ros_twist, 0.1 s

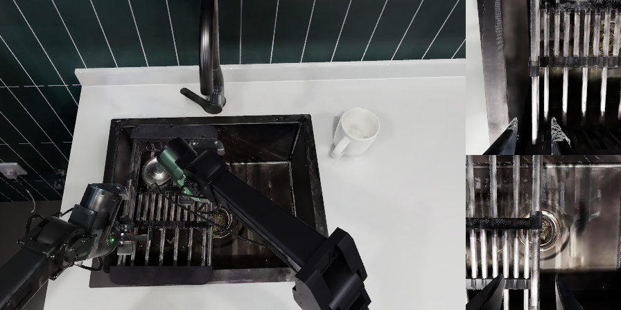R 397 10 24, 31 -3 -95, -3 -100 2, 45. L 299 200 44, 33 -1 -94, -4 -100 0, 31. Camera 67 -28 829, 46 -2 -89, -4 -100 0

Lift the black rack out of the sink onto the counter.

right_twist: {linear: {x: 0.019, y: 0.012, z: -0.099}, angular: {x: 0.00, y: 0.00, z: 0.00}}
right_gripper: {position: 0.045}
left_twist: {linear: {x: 0.021, y: 0.008, z: -0.123}, angular: {x: 0.04, y: 0.07, z: -0.04}}
left_gripper: {position: 0.030}
